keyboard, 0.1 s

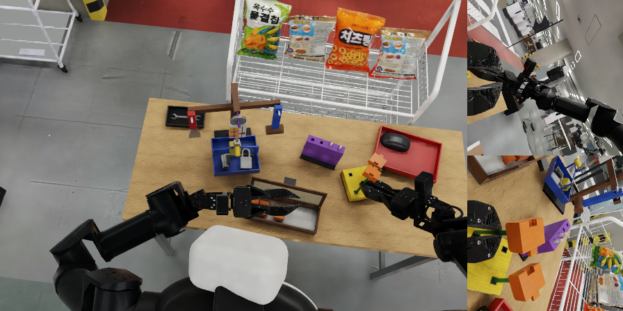R 428 1231 428, -63 51 58, 75 22 62, 7. L 180 1058 320, 100 -3 -1, 0 41 -91, 21. Camera 1328, 1 92 39, 100 -2 0

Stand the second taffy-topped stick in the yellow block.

R> f2 x7
